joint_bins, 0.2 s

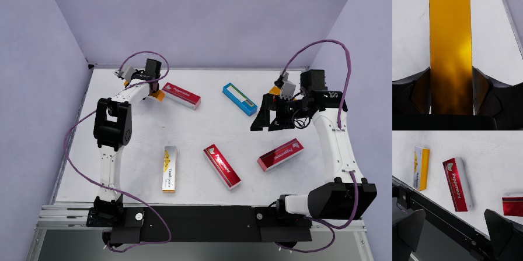R joints -3 78 81 -70 -37 -1, 260 -219 258, 35 58 -73, 23 -81 -54, 87. L joints -14 130 104 -29 -42 -70, 559 267 92, 56 57 -60, 82 -47 32, 44. Camera -160 6 960, 49 1 -87, 0 -100 -1

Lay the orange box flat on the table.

118 169 154 105 95 115 241 117 104 87 165 136 118 104
